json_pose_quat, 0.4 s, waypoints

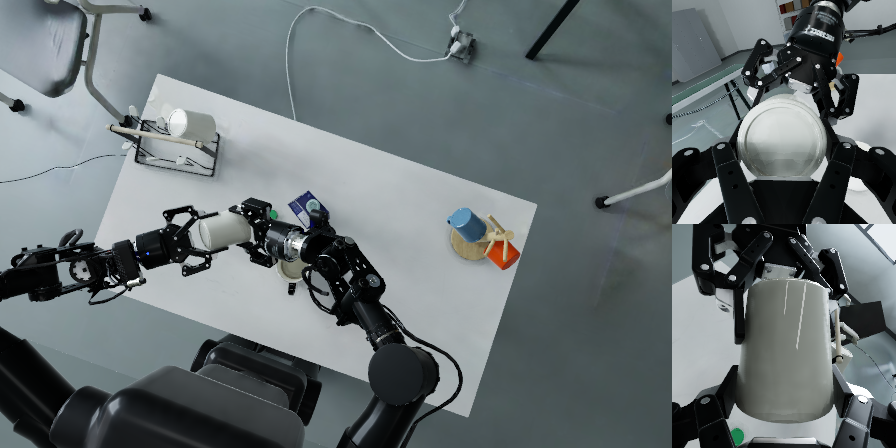R 383 115 254, -2 88 -48, 80 30 52, 79. L 363 133 278, 57 -81 -15, -81 -52 -25, 72. Camera 397 -110 1208, 6 2 -100, 32 -95 0
{"right": {"position": [0.383, 0.115, 0.254], "rotation": [0.234, -0.378, -0.773, -0.454], "gripper": 0.079}, "left": {"position": [0.363, 0.133, 0.278], "rotation": [0.222, 0.624, -0.434, 0.611], "gripper": 0.072}}

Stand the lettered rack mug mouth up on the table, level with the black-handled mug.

{"right": {"position": [0.384, 0.114, 0.253], "rotation": [0.233, -0.378, -0.772, -0.454], "gripper": 0.062}, "left": {"position": [0.363, 0.132, 0.279], "rotation": [0.223, 0.622, -0.433, 0.613], "gripper": 0.087}}
